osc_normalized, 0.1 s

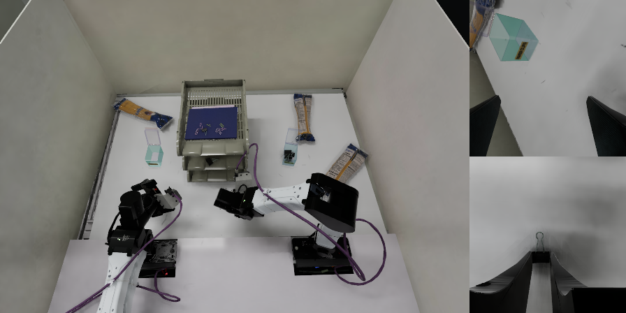R 154 -36 19, 52 3 -85, 8 -100 2, 17. L 208 294 89, 86 -22 -46, -51 -42 -75, 85. Camera -169 -6 968, 50 0 -86, -2 -100 -1

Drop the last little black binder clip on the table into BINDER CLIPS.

[-0.003, -0.002, 0.000, 0.000, 0.000, 0.000, 1.00, 0.000, 0.000, 0.000, 0.000, 0.000, 0.000, -1.00]
